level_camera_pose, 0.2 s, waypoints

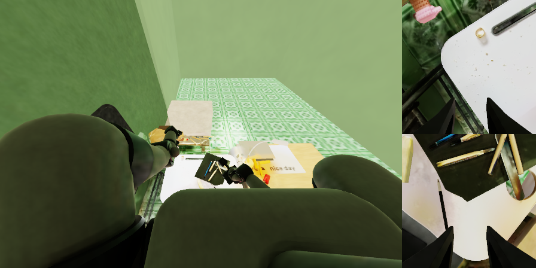R 168 714 308, -14 94 31, 80 -7 60, 33. L -208 691 516, 1 99 17, 86 8 -51, 31. Base. Camera 904, 0 72 69, 100 0 0
R542678327486594531580493560033 L448673379501599517586508449031 B500500500

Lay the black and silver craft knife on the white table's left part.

R540684324485595527578494563032 L449678378501599513585506447030 B499500499
